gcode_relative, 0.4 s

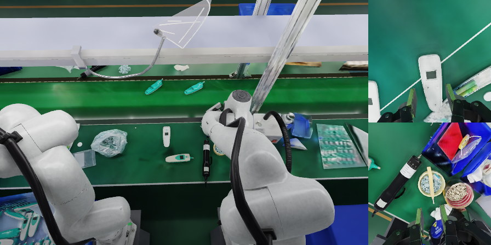R 378 -237 160, 0 1 -100, 67 -75 -1, 32. L 358 669 48, 0 0 -100, 84 -55 0, 53. Camera -97 -8 1145, 50 -3 -87, -3 -100 1

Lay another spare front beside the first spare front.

T1 G91 G1 X0.0 Y0.0 Z0.0 A0.0 B0.0 C0.0 S32.2
T2 G91 G1 X-0.1 Y-5.8 Z-6.6 A0.0 B0.0 C0.0 S52.4
